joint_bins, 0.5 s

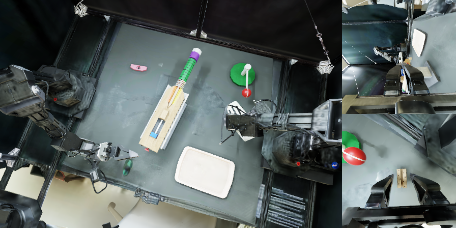R joints -1 4 45 -20 68 155, 69 -278 45, 33 -42 -85, -79 -61 0, 46. L joints -54 21 51 120 80 -75, -182 97 142, 7 -100 0, -1 0 -100, 0. Camera -204 -40 936, 24 7 -97, 26 -97 0

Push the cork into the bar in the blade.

124 131 133 126 119 129 193 128 128 128 128 128 128 0
